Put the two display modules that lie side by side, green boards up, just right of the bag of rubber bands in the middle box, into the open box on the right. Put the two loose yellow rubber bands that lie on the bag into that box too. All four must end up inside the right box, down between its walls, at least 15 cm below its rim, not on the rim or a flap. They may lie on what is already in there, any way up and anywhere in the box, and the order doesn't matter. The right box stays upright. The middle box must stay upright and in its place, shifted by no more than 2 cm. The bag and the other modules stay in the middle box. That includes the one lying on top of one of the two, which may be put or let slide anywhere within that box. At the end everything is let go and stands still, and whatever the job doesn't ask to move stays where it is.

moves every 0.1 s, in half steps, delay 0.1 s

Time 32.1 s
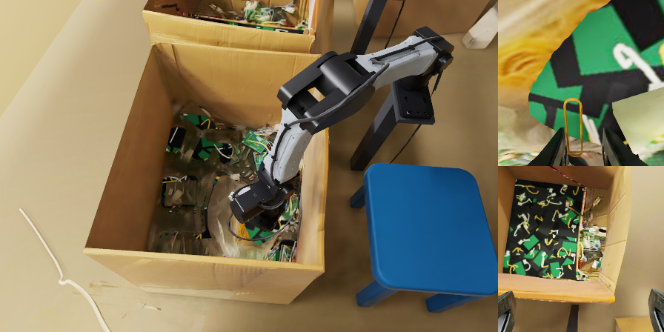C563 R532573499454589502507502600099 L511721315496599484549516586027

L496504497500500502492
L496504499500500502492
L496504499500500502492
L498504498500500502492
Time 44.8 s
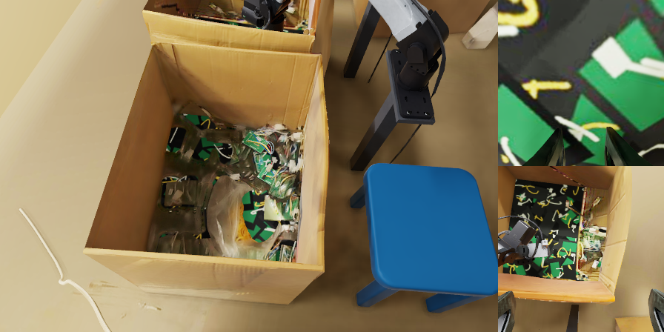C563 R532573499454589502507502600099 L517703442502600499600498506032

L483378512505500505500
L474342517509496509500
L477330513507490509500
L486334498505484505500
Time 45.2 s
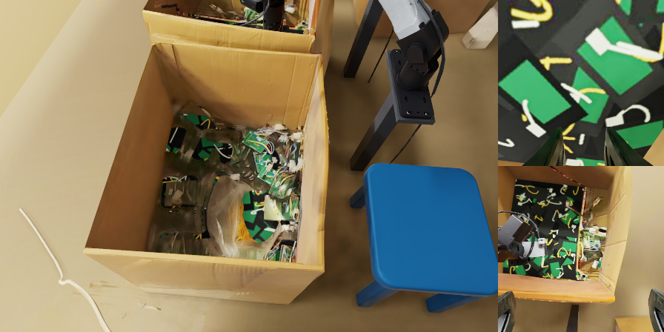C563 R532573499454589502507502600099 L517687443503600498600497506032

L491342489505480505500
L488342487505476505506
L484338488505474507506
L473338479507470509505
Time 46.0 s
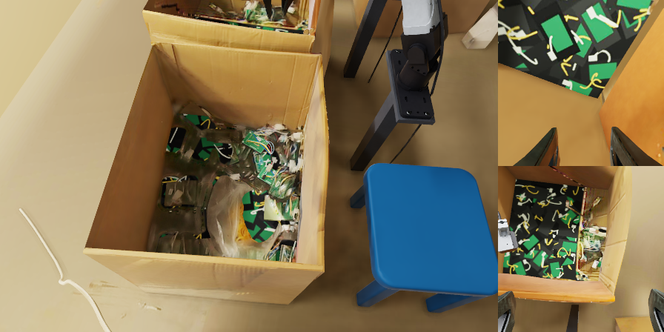C563 R532573499454589502507502600099 L516643435505600497596496526039

L465418414505474511506
L473434415505478509500
L486450437503486508500
L489462431503490506500
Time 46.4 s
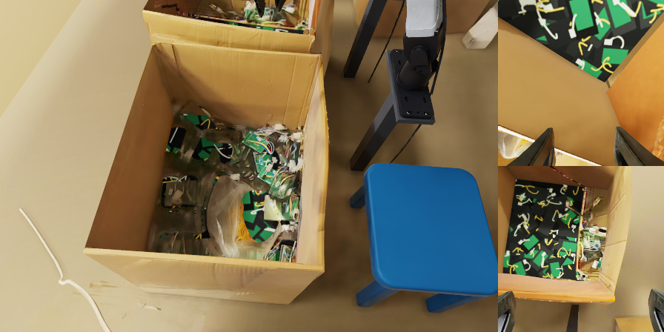C563 R532573499454589502507502600099 L511633423502600500591498540045

L494474420500492502500
L493480400500488500500
L498480422500492502500
L501482425500494502505
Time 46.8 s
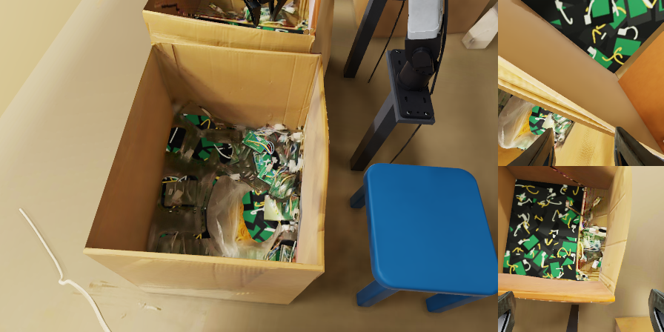C563 R532573499454589502507502600099 L508631412502600500588498547045

L502484421500494502505
L498486404498490502500
L500484423499492504500
L499494428499492504500
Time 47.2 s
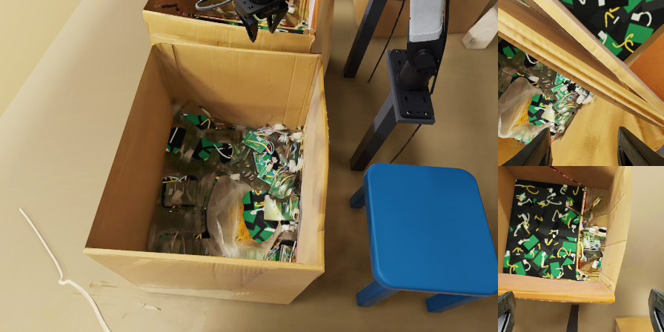C563 R532573499454589502507502600099 L506631400503600500585497553049

L497504426499490504500
L496512408499486504500
L501508427498490502500
L507526441498490500507
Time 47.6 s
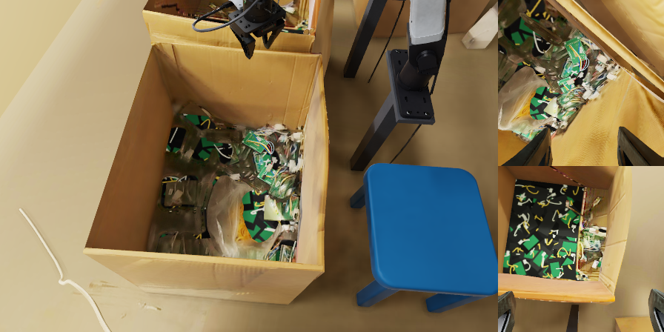C563 R532573499454589502507502600099 L504633389501600501581499559049

L505544447498488500507
L508564438498484496500
L514552450497486494500
L520564465499486492500
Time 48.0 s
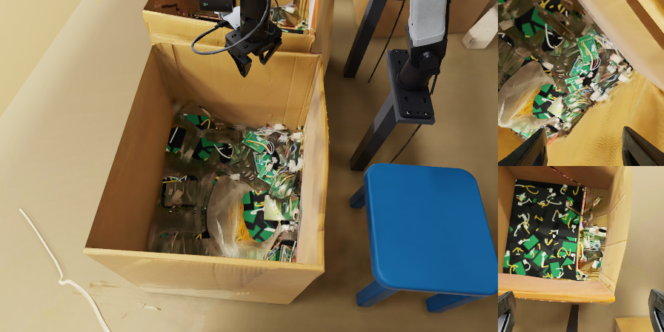C563 R532573499454589502507502600099 L502640382498600501576501564056

L517572478497486494500
L519588477499482492500
L526570479499484490500
L526568485499482492505
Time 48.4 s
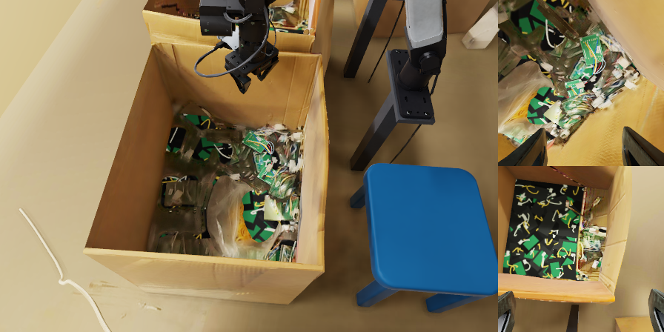C563 R532573499454589502507502600099 L501651380498600501573501568056

L521572493498482496505
L526588499499480492500
L534570498498484488500
L530568500499484490500
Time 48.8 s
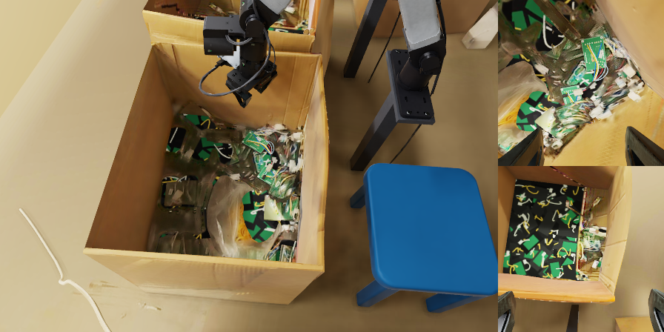C563 R532573499454589502507502600099 L501663380498600501568501573061

L521570505498484496500
L524584511497482494500
L535566508499486490500
L533566504499486492505
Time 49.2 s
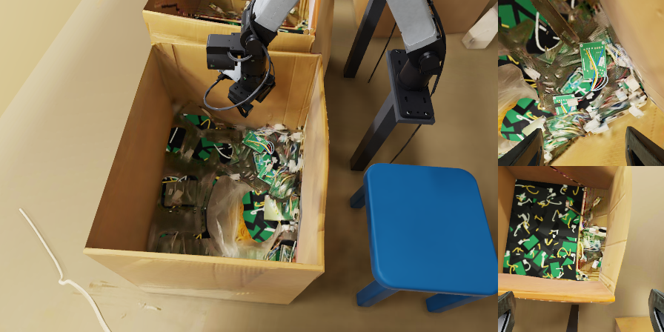C563 R532573499454589502507502600099 L502674381498600501563500577061

L523570503498484496505
L525586507497484494500
L535566506499486490500
L531564502499488490500
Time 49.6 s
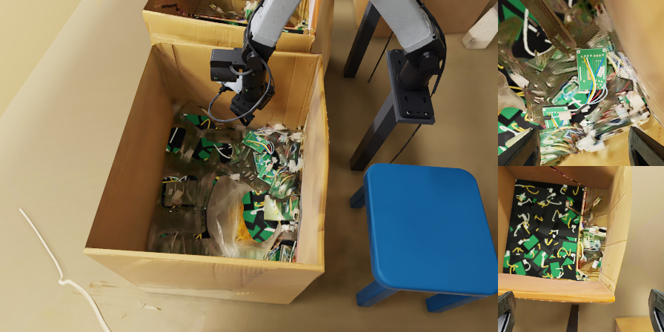C563 R532573499454589502507502600099 L502686383498600501559500581065

L520568501498490496500
L516580502498492496500
L516560502497494494500
L504546499
